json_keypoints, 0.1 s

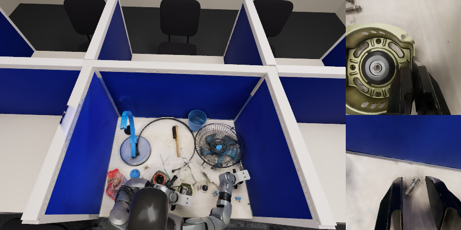R 253 -446 15, 16 -72 -67, -97 -23 1, 24. L 119 -117 19, -3 -51 -86, -99 15 -5, 2. Camera 56 -48 1059, 49 2 -87, 7 -100 1
{"right": {"points": [233.2, -359.2, 95.1, 274.0, -441.0, 14.3, 231.5, -451.1, 14.9]}, "left": {"points": [122.5, -56.4, 122.4, 107.5, -115.4, 18.4, 129.7, -118.9, 19.6]}}

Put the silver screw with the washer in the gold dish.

{"right": {"points": [232.5, -357.9, 86.7, 272.9, -439.1, 5.2, 230.8, -449.1, 5.8]}, "left": {"points": [121.6, -55.5, 121.9, 107.8, -113.6, 17.3, 127.5, -116.7, 18.4]}}
